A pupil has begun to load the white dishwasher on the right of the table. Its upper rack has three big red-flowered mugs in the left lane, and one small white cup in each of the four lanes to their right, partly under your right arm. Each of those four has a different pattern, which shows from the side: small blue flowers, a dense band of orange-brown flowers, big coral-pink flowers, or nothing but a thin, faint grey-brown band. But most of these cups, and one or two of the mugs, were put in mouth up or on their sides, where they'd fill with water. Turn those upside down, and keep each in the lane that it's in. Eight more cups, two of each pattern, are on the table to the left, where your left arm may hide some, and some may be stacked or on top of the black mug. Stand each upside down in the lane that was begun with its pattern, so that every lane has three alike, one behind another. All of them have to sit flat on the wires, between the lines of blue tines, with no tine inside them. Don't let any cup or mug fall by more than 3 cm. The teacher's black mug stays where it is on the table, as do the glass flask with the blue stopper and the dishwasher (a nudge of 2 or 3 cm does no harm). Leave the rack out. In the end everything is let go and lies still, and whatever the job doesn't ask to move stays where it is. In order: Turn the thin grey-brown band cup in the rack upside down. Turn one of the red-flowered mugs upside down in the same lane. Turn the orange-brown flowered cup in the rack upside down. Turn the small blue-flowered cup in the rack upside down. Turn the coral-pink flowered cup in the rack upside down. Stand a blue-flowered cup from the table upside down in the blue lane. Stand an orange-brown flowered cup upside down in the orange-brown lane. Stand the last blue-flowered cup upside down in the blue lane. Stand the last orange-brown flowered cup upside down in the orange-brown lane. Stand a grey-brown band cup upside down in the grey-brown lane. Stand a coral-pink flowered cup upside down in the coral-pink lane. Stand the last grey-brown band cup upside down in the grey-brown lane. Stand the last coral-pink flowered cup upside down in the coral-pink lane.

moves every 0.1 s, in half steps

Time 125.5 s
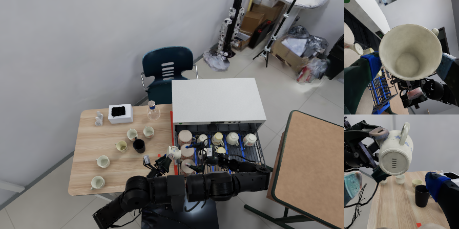C560 R509742330403477509509499600081e589720296 L494738333563479575519411459065e423732260

R460486497500500504507
R454484503
R456484505
R457482507502502502500
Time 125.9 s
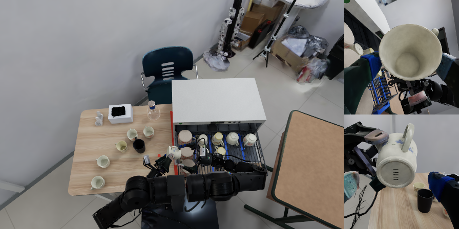C560 R501741330403477509509500600085e587723297 L494738333563479575519411459065e423732260

R468488506
R478492507500500500500
R490494505
R494492504
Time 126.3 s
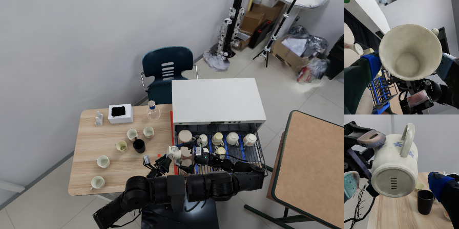C560 R497740331403478510510501600085e586725298 L494738333563479575519411459065e423732260

R498492502
R498494504
R498494502
R498494502
R498496502
R498496502
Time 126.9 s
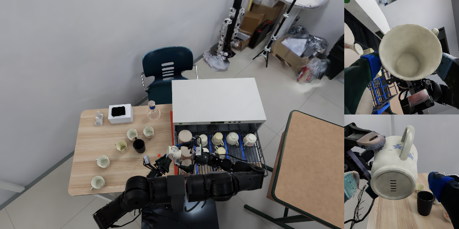C560 R497740331403477510510500600085e586725298 L494738333563479575519411459065e423732260

hold
hold
hold
hold
R500500500500500500460
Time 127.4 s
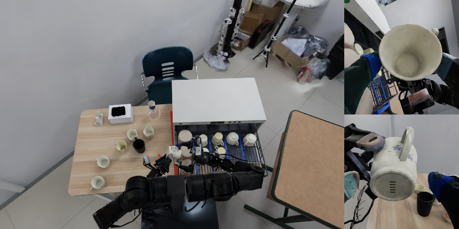C560 R497740331403477510510500600078e586725298 L494738333563479575519411459065e423732260

R500500500500500500460
R500500500500500500460
R500500500500500500460
R500500500500500500460
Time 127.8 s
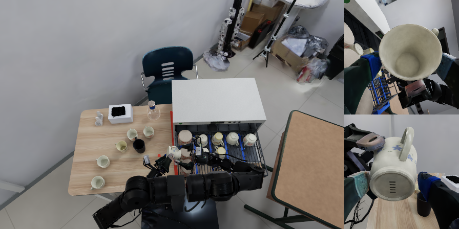C560 R497740331403477510510500599058e586725298 L494738333563479575519411459065e423732260

R500500500500500500460
hold
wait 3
L500500500500500500527
L500500500500500500527
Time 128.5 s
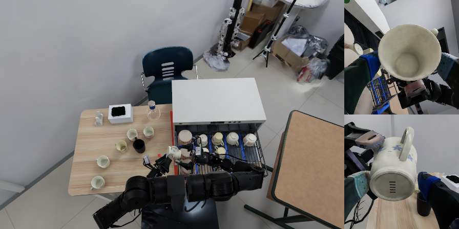C560 R497740331403478510510500599058e586725298 L494738333563479575518411459077e423731260

L489510483498500502523
L478520469496500506506
R520500499497500486490 L469536450491504509500
R540500497494500472490 L466542442489506509500
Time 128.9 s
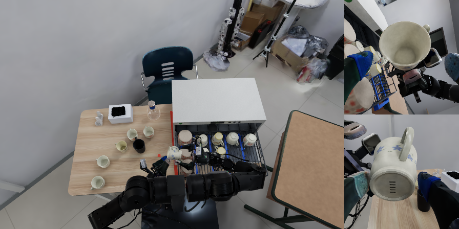C560 R499741331402485510510501599058e588721297 L490739327563479575518411459091e420726259

R562502502491506451490 L472572466488510525500
R566504502486510439490 L480592493487514541500
R569514514484518433490 L466600534488510557500
R565522522484522431490 L450602561490508565500
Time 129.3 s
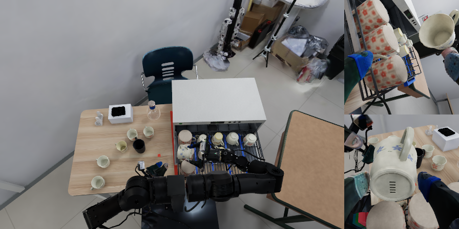C560 R513744334407530519522506597058e594702290 L484757327570506571542416466091e416722262

R564534528482526431490 L431592580488502565500
R562538530482530433490 L418582589486496563500
R561546522478530434490 L406566592484492561500
R557548514474528436490 L396558592482488559500
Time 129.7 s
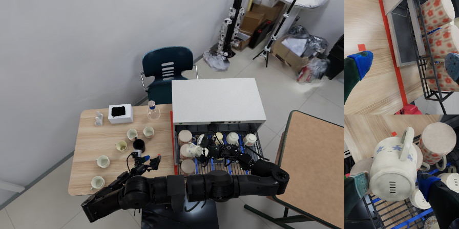C560 R527754339439574528546504589058e594698288 L468775343557545569576439478091e414722270

R554550495468526438490 L388544591479482553500
R549550479466522440490 L384534589475478551500
R543548459463516446490 L378520587473474546500e515538543
R535542450465512450490 L376510584471470542500e521544553
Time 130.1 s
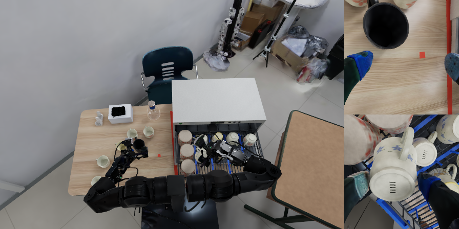C560 R537765334479597512561503579058e592709295 L444784357523576561595469502091e415726278

R529536452472508460490 L375500574464460534500
R523530455478504471490 L376492566456456529500
R522516475487504481490 L392484553457456519500
R514506493497502490490 L409480544459458509500
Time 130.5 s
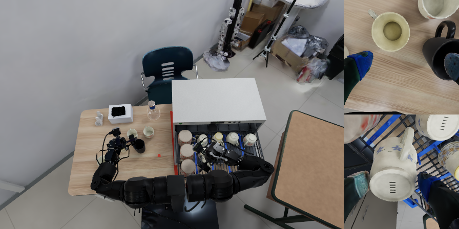C560 R541770326497600500563502577058e590714300 L420787365493594533593494537091e418729294

R510500503500502494490 L453496521468474502500
R506502500 L484508505476486496500
R504502498 L506512498486496495500
R506500498e502488504 L502506498494498500500
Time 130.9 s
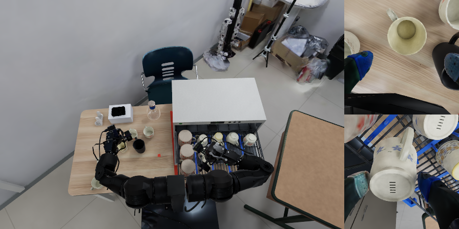C560 R542770327498600500564501577058e590715300 L415788366491598518589499546091e421728303

R506500498e502488504
R506500502
L502502496
L502502496
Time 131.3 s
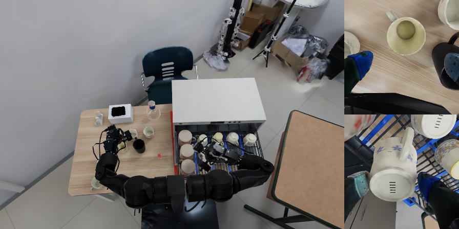C560 R542769327499600500564500577058e590713301 L415788366491598518589499546091e421728303

hold
hold
hold
hold
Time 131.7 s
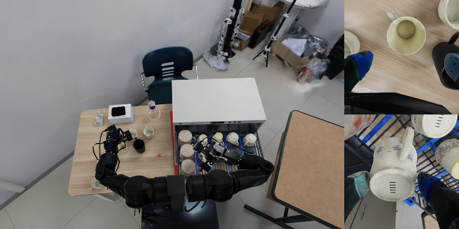C560 R542770327499600500564500577058e590713301 L415788366491598518589499546091e421729303

R500512494 L498520494498498498492
R501524490498502500490 L497538488498498498492
R501536490 L497544492498498498495
R501544492496500498490 L500542500
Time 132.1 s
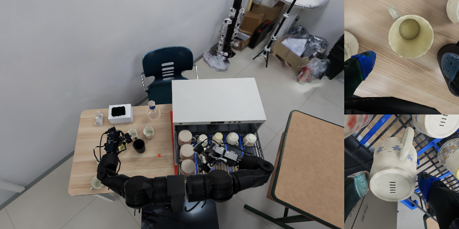C560 R543774326500600500565500576058e590714300 L414794364491598516588500547083e423730304

R498548494 L500538506
R498548496 L501536508
R498544496 L501536508
R498544496 L499538508
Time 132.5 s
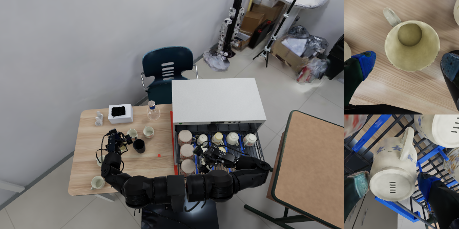C560 R543783326500600499565500576058e589718301 L414802365492598516588499548083e427733306

R498536498 L499530510
R498528500502498502490 L501518512504500500500
R496518500 L503506512
R498512498 L502502506
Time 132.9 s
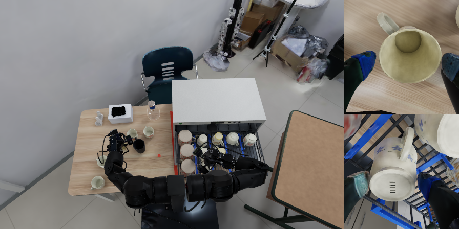C560 R543787327500600500565500576058e588719301 L414805366492598517588499547083e429734309

R498506498
R496504498
R496502498
R496502498
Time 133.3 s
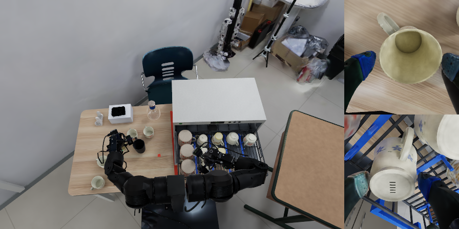C560 R543788327500600500565500576058e588719301 L414805366492598517588499547083e429734309

R496502496
R498502498
hold
hold
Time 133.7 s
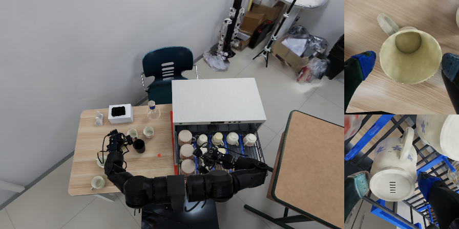C560 R542788327499600500565500576058e588720301 L414805366492598517588499547083e429734309

hold
hold
R500500500500500500523 L500498500500500500460
R500500500500500500523 L500500500500500500460
R500500500500500500519 L498500500500500500460
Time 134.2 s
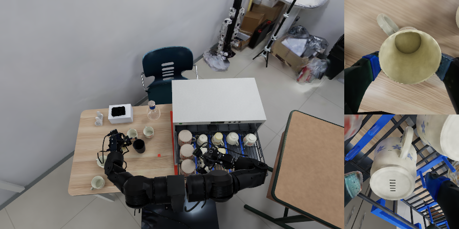C560 R542788327499600500565500576078e588720301 L414805366492598517588499547062e429734309

L498500500500500500460
L500500500500500500460
L500498500500500500460
hold
R500488502 L500482502500502502490
